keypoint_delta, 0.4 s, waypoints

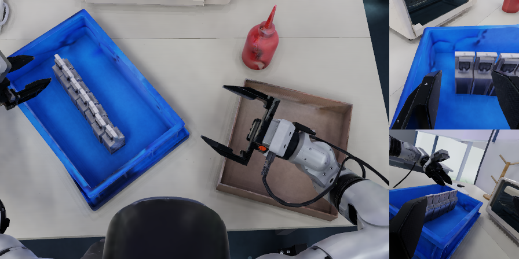R 82 694 280, -92 -20 33, 38 -33 87, 81. L -226 766 383, 71 35 61, 65 2 -76, 49. Camera 861, 6 94 34, 100 -6 0

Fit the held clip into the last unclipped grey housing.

R500500499498502498501498505 L498501499503501498497500504
